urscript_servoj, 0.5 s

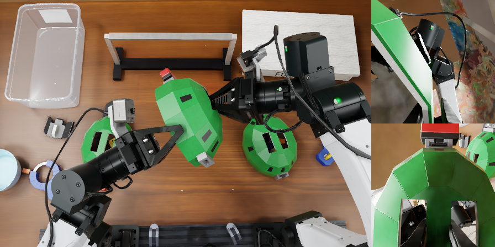R joints 15 77 79 -53 -59 46, 251 -24 334, 5 92 -39, -9 -39 -92, 18. L joints -25 40 24 40 37 -92, 184 43 378, 37 -87 33, -31 22 93, 14. Camera 30 32 894, 31 -1 -95, -2 -100 0
servoj([0.2671, 1.3448, 1.3787, -0.9198, -1.0368, 0.7978]) # right
rq_move(206) # right
servoj([-0.4411, 0.6934, 0.4175, 0.6906, 0.6453, -1.6123]) # left
rq_move(216) # left

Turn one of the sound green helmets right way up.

servoj([0.2651, 1.3408, 1.3822, -0.9209, -1.0417, 0.7964]) # right
rq_move(255) # right
servoj([-0.4420, 0.6919, 0.4245, 0.6718, 0.6477, -1.6027]) # left
rq_move(165) # left
